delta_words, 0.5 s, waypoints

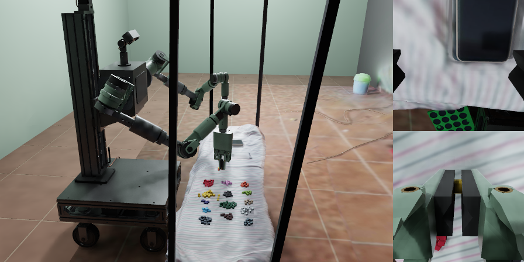R 135 795 1644, 1 100 2, 92 -1 -40, 5. L 179 761 2146, 1 100 0, -2 0 -100, 75. Camera 859, 0 34 94, 100 0 0

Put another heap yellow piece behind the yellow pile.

R left 28 down 18 near 147 tipnear 2 ccw 18 tipleft 1 close 5 L right 0 open 1
